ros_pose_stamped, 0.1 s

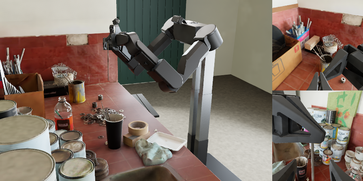R 657 33 438, 51 86 0, 86 -51 2, 46. L 669 50 478, 45 -87 -17, -89 -46 1, 2. Base. Camera 1150 1647 792, -35 -87 -34, -93 38 0
right_pose: {position: {x: 0.6568, y: 0.0329, z: 0.4379}, orientation: {x: -0.611, y: -0.355, z: -0.617, w: 0.346}}
right_gripper: {position: 0.0458}
left_pose: {position: {x: 0.6695, y: 0.0497, z: 0.4780}, orientation: {x: 0.656, y: -0.395, z: 0.549, w: 0.336}}
left_gripper: {position: 0.0020}
base: {forward: 0.0000, left: 0.0000, turn_left: 0.000}

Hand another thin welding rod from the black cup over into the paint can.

right_pose: {position: {x: 0.6589, y: 0.0360, z: 0.4381}, orientation: {x: -0.611, y: -0.355, z: -0.616, w: 0.348}}
right_gripper: {position: 0.0462}
left_pose: {position: {x: 0.6683, y: 0.0484, z: 0.4772}, orientation: {x: 0.656, y: -0.395, z: 0.549, w: 0.335}}
left_gripper: {position: 0.0000}
